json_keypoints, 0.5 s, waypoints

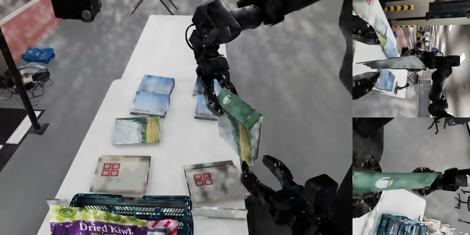R 321 -27 274, -29 74 -60, 93 37 0, 30. L 260 139 235, 37 -93 -5, -93 -37 0, 54. Camera 443 616 764, 2 -78 -63, -100 -3 0
{"right": {"points": [356.2, -115.7, 346.4, 298.0, -36.0, 273.7, 344.3, -17.6, 274.0]}, "left": {"points": [216.1, 250.4, 241.6, 225.9, 125.3, 235.2, 295.0, 152.9, 235.1]}}

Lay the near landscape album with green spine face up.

{"right": {"points": [356.2, -115.9, 346.6, 302.8, -34.1, 274.1, 338.9, -19.7, 274.3]}, "left": {"points": [223.5, 212.6, 379.1, 218.4, 109.1, 305.3, 297.0, 140.4, 304.4]}}
